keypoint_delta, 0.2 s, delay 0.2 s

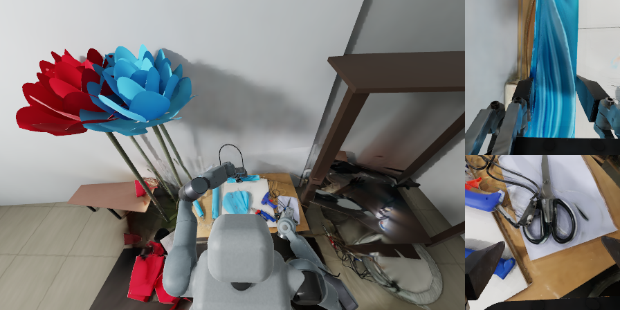R 311 1195 542, 24 82 52, 91 0 -41, 101. L 32 1190 862, 32 87 38, 7 38 -92, 43. Camera 1259, -3 73 68, 100 3 0

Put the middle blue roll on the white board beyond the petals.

R500500500500500500500500500 L501524499496485541502517461
